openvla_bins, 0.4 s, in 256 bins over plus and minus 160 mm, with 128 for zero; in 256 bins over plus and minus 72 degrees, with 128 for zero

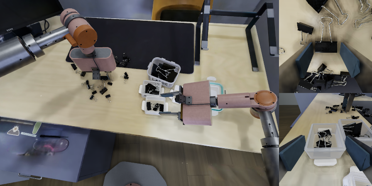R 90 42 548, -86 9 50, 13 -91 38, 64. L -157 -73 649, 7 40 91, -100 -1 8, 44. Camera 569, -6 -40 -91

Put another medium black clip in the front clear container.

128 128 128 128 128 128 194 128 128 128 128 128 128 85
